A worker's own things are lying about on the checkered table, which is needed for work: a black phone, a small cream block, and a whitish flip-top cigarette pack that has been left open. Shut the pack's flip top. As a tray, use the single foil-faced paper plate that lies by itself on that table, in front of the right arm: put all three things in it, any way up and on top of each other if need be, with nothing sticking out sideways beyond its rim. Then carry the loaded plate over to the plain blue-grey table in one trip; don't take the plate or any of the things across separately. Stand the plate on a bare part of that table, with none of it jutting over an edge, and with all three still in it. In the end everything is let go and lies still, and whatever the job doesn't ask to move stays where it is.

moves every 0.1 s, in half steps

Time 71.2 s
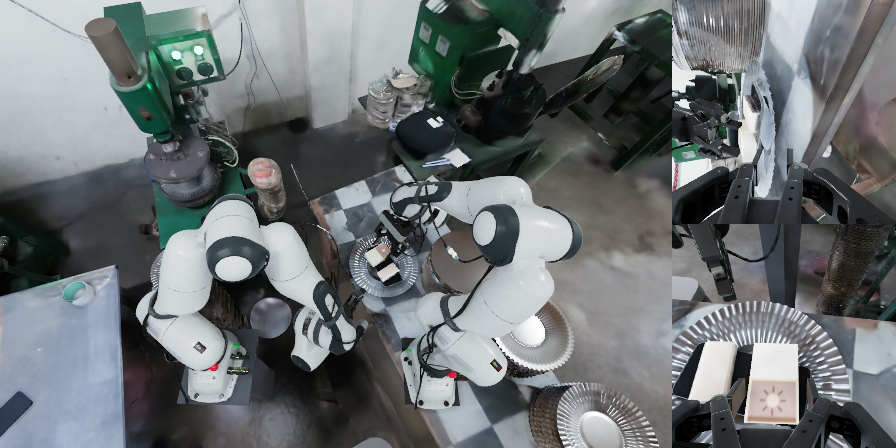C560 R547796391451581467445501583070e601654335 L530801353554544572474590465030e450665338

R506420509 L514506513
R515416519510500490500 L519506518
R517414528515500485500 L524506523
R517406536518500483500 L529508528
R516422534515498487500 L528510524
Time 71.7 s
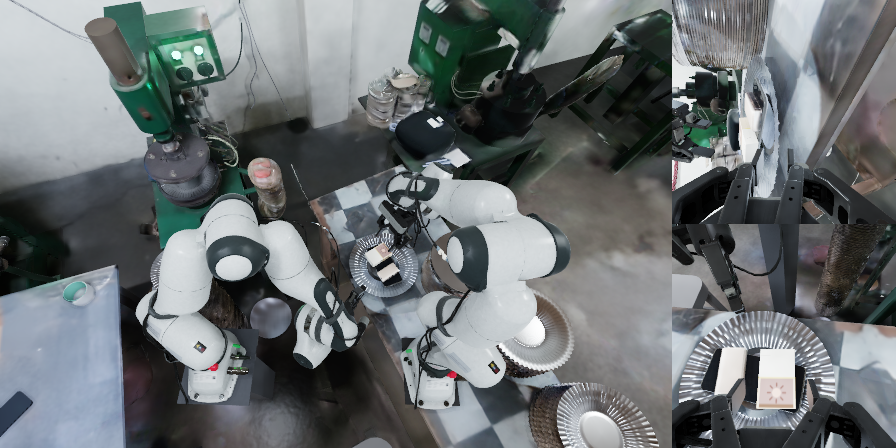C560 R549782393459586470446503584070e584647321 L530801356552544573475590464030e450665339

R520422543520498480500 L530510524500504502506
R522420551525498476500 L532512525502506502506
R516430550522498480500 L532512523502506502505
R516424554526498475500 L532512523504508503500
R514420560528498471500 L531514520501508504500
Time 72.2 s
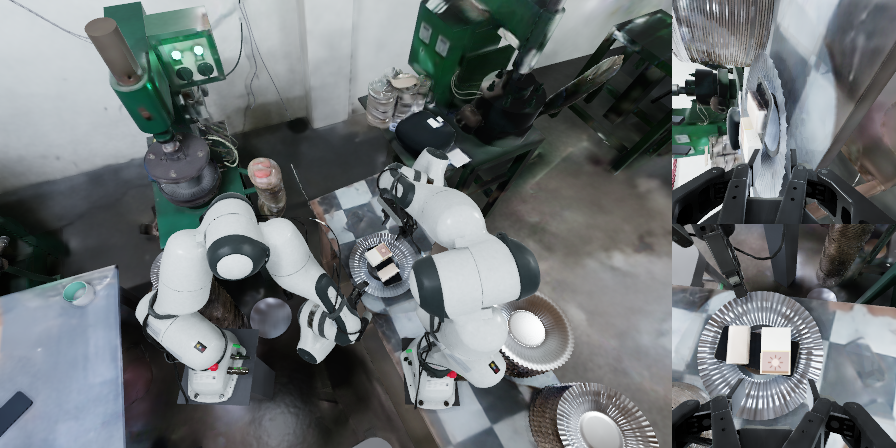C560 R555772399476595481445503583070e566646308 L533800359552544573476590463036e450665340

R517412567531500465500e422516429 L529514518501508504500
R522408572533500460500 L527514516501508504500
R523422560527498465500 L526514513504508503500
R520438551524498474500 L524514511504508503500
R516456540518498483500 L522514511504506503500
